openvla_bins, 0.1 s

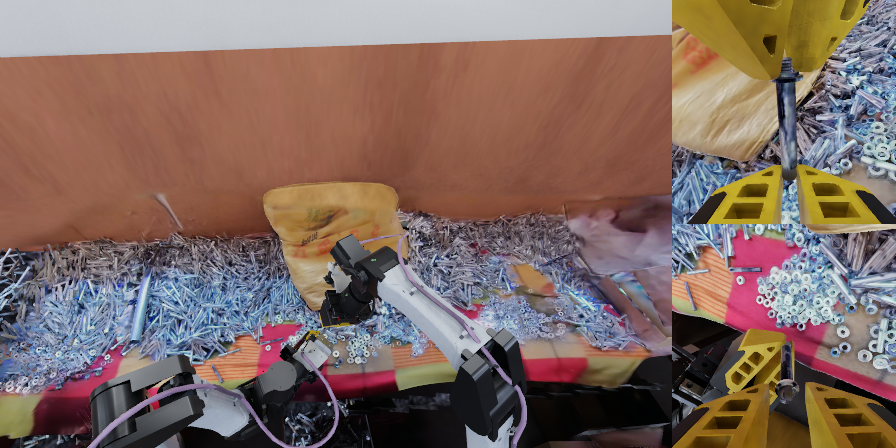R -9 228 756, -45 65 61, 85 12 50, 21. L -44 276 793, 47 -49 73, 77 64 -7, 7. Camera 1189, 1 -69 -73

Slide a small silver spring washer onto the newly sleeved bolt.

128 127 128 128 128 128 60 128 128 128 128 128 128 0
